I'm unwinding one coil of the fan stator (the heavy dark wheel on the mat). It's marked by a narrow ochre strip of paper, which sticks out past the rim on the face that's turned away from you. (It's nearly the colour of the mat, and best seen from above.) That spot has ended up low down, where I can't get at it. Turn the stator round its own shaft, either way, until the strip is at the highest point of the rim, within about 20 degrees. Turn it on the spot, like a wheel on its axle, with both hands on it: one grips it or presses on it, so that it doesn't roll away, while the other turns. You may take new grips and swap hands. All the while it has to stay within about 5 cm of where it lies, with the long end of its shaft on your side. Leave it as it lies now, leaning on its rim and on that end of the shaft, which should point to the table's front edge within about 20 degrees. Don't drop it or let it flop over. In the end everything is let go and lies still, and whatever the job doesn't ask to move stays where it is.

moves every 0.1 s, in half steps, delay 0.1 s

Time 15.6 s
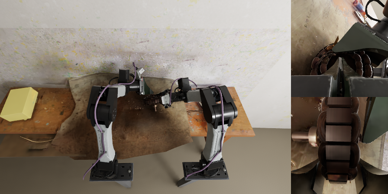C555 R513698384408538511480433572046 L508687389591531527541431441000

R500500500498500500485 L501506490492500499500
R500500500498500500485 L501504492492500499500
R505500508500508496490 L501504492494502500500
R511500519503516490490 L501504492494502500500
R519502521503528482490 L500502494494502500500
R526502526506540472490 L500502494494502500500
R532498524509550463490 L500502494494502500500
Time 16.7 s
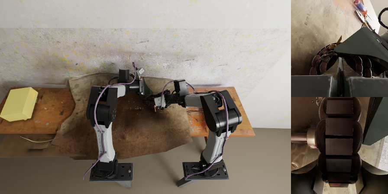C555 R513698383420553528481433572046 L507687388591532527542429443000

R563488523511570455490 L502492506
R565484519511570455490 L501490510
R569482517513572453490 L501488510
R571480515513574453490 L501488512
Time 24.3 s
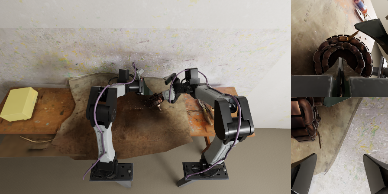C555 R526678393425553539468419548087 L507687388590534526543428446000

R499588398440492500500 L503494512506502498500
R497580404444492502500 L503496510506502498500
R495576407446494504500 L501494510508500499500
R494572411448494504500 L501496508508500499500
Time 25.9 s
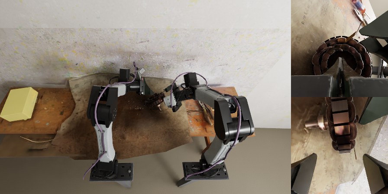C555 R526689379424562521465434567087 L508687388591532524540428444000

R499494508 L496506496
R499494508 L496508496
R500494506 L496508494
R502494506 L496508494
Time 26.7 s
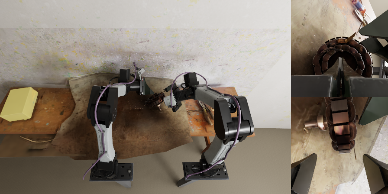C555 R526688379424562521465434567087 L508687388592532525540429442000

L497508490494498502500
L497508490492498501500
L497508490492498501500
L497506490492498501500
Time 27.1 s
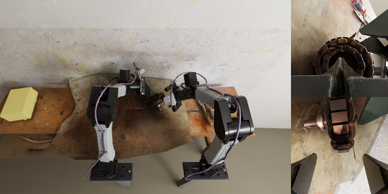C555 R526688380424562522465434567087 L508687388592531525540430441000

R483512509502494500495 L497506492492498501500
R467524516500488502495 L497506492492498501500
R457532519500484502491 L496504494492498501500
R449530516502480502494 L496504494492498501500
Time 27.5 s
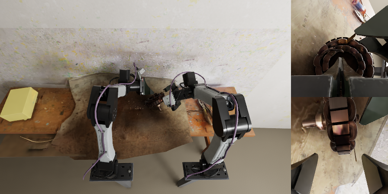C555 R525691381425563520464436567081 L508687389592531525540430440000

R451520511504480504489 L496504494492498501500
R455514509506480506492 L496502494492498501500
R464510501504482506492 L496502496492498501500
R468506498503484508500 L496502496492498501500
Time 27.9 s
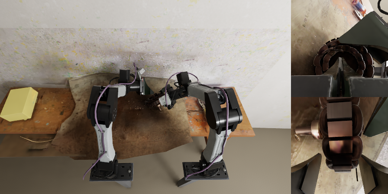C555 R519696384424564514458436564069 L508687388592531526540430441000

R474500494501488508500 L498502496494498500500
R480498493500492506500 L498500498494498500500
R483496491500494506464
R485496491500494506464
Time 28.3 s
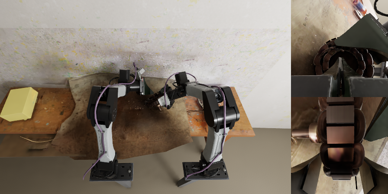C555 R517697385423563512456435562060 L508687388591532526541430442000

R487498491500494506478 L498498498
R489500487496496506486
R489500487496496506486 L498498500
R489500487496496506485 L498496500
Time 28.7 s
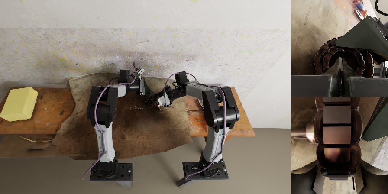C555 R517697385423563513456434561046 L508687388591532526541429443000

R492500495500502504490 L498496502
R496498504502508500490 L500494502
R499496508504518496490 L500494502
R505494512507528492490 L502492504
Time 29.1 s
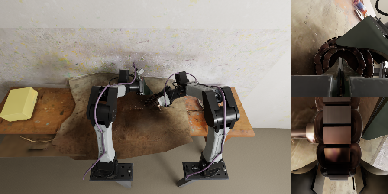C555 R517697385423562513457433561046 L508687388591533526542429444000

R509492513511540487490 L502492504
R515490515513550483490 L502490506
R519488513516556479490 L503490508
R521486512514560479490 L503488510
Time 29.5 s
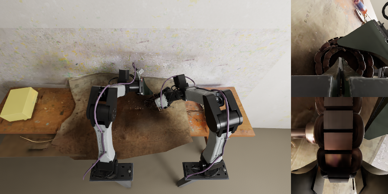C555 R517697384428565524461433563046 L507687388591533526542428445000

R525486510514562477490 L503488510
R529484508514562477490 L503488510506504498500
R531482508514564477490 L505486512508504499500
R536482507514564479490 L505486512508504499500
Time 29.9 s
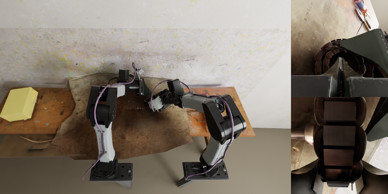C555 R516697383442571541467434568046 L507688388591534526542427447000

R538482505514564477490 L505486514510504499500
R540482503516564477490 L505488512510504499500
R544482503516566477490 L505490512512504499500
R548482501516566475490 L505492512512502499500
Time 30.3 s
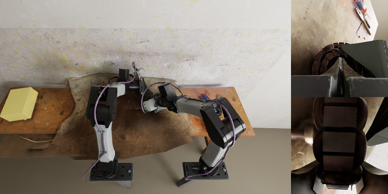C555 R515696380459574553473435571046 L507687388591535525542426448000

R550482500514566475490 L503496508508502499500
R548482499512566475490 L504498506508502499500
R546484501512564475490 L502498506508500499500
R544482503512560473490 L502500506508500499500
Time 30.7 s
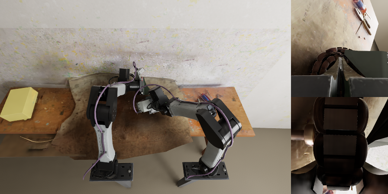C555 R514695378477575562481435573046 L508687388591534524542427447000

R540482507512552475490 L502500504508500499500
R535482511512544479490 L502502504508500499500
R531482514511534485490 L502502504508500499500
R525482516511526489490 L502502502508500499500
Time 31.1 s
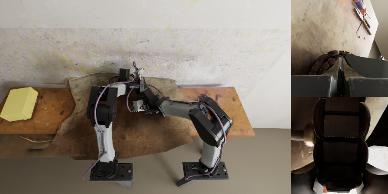C555 R512695376493576565487435575046 L508687388591534524542427446000

R527484518511520491490 L502504502508500499500
R523486514511516493490 L500504502508500499500
R519488511508514495490 L500506500506500498500
R516488507506514496490 L500506500506500498500
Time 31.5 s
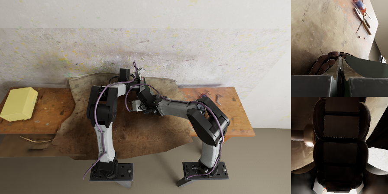C555 R512695376496576565488435575046 L508687387591534524542427446000

R518490507506514496490 L500508498506500498500
R520490507506512496490 L500508498506500498500
R519490509506512496490 L500508498506500498500
R519490509506512496532 L502506500508500499500
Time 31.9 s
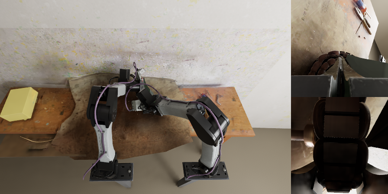C555 R512695376496576565489435576046 L508687387591534524542427447000

R519490509506512496532 L502506500508500499500
R519488509508510495525 L502504500508500499500
R515484515510510497500 L502506496506500496500
R515482515510510497500 L502506494
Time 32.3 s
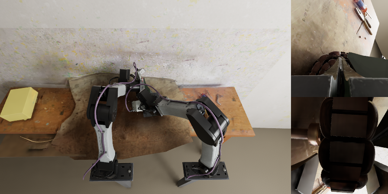C555 R512695375498577563489437577077 L508688387591534525542428445000

R511484515510508499500 L502506494
R505488510508504499500
R504492506 L502498498
R500494506
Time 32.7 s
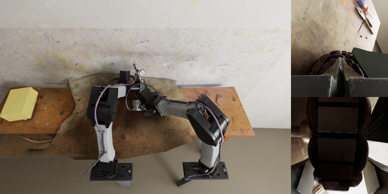C555 R514694376501575566490435575077 L508689387591534525542428445000

R498496504 L502498496
R498498504
L502498496
L502498496
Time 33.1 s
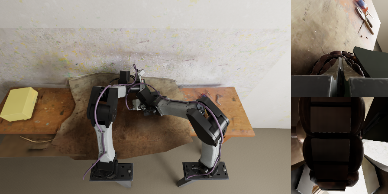C555 R514693377501574567491433574077 L508689387591533525542429444000

L502498496
L502498496
L500498496
L500498496
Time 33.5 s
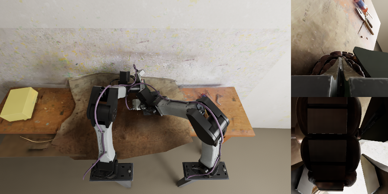C555 R513693377501574567491433574077 L508689387591532526542429443000

L500498496
L500498496
R500502496 L500498496
R500502496 L500498496
R500502496 L500498496
L500498496
L500498496
L500498496
L500498496
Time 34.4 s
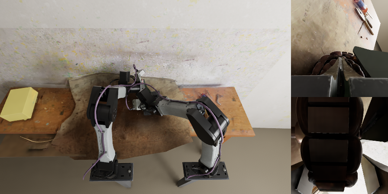C555 R514693377501574567491433574077 L508689387591532526541429443000

L500498496
L500498496
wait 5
L492492505
L485482511
L477480508
L471478506
L472482504
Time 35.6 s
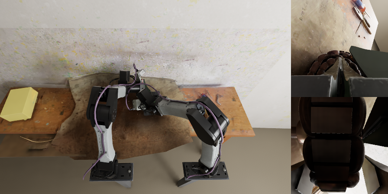C555 R514694377501574567491433574077 L508688386591532524540427444000

L472484504
L474486502
L474492502506500502500
L476498504506498502500
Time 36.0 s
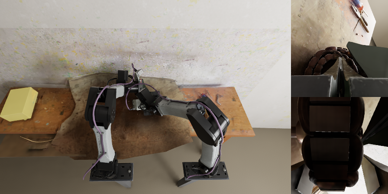C555 R514693377501574567491433574077 L506686384592532523539426445000

L478502504506498504500
L482508505506496504500
L482508505506496504500
L481510507506496504500
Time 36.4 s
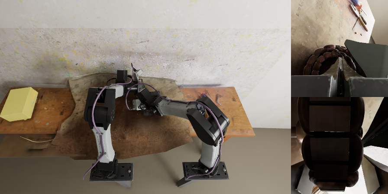C555 R514693377501574567491433574077 L506685383592531522539426444000

L483512509506496504500
L483508517510496505500
L484504521512496503500
L484504521512496503500
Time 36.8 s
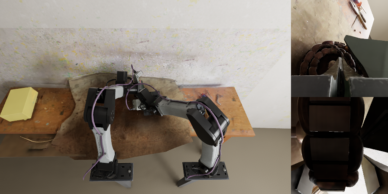C555 R514693377501574567491433574077 L505686381592532521539425447000

L484504521512494503500
L485504519512494503500
L485506519512494503500
L487506519510494505500
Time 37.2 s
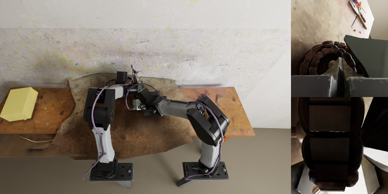C555 R514693377501574567491433574077 L505686381593531521538425446000

L489506517508494505500
L489508517508494507500
L491508515508494507500
L491508513508494505500
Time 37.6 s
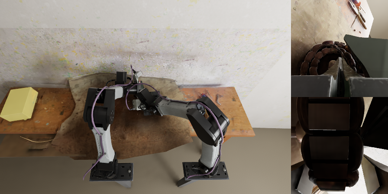C555 R514693377501574567491433574077 L505686381593531521537425445000

L493508512506494504500
L493510512506494504500
L495510510504494506500
L495510510504494506500
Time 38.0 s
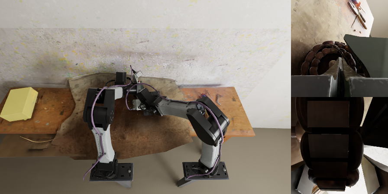C555 R514693377501574567491433574077 L505686381593530521537426444000

L495512510502494506500
L495512508502494506500
R492500501500496506500 L495504512502494506500
R482500505499490512500 L493496516502494506500
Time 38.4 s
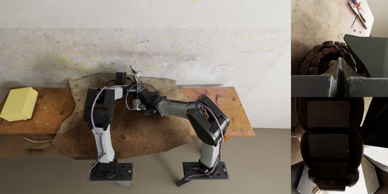C555 R514694377501574567491433574077 L505686381593530522537426443000

R474498504498480522500 L492494522502494506500
R465490510500472530500 L490490527502494506500
R463484511503466540500 L490490531502494506500
R457480515505462546500 L489492535502496506500
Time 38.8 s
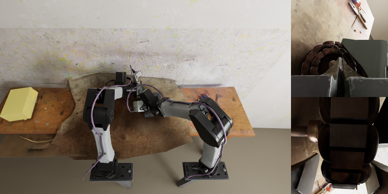C555 R513695375490577563489436576077 L504686382593530522537427443000

R457482513505458548500 L494500530500496506500
R455480515504456550500 L499508520
R455478513504456550500 L508514503490502499500
R453476513506454551500 L512514497488504499500
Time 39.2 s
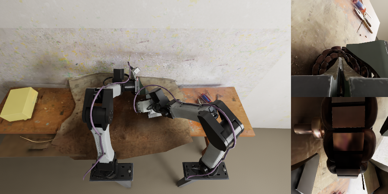C555 R513696375467575558490436576077 L501684387591532528542431441000

R451474512508454551500 L512512495488504497500
R453472511508454551500 L512510495488504497500
R453470511508454551500 L512510495488504497500
R455472511508454551500 L512506495488504497500
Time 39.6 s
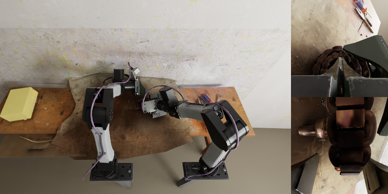C555 R511697375444567549490436577077 L501685387591532527542431441000

R457480511508456551488 L513502493492504497500
R463494507505456546488 L508496495494502498500
R470506504501462538492 L506496494
R474504504502468530500 L506496494
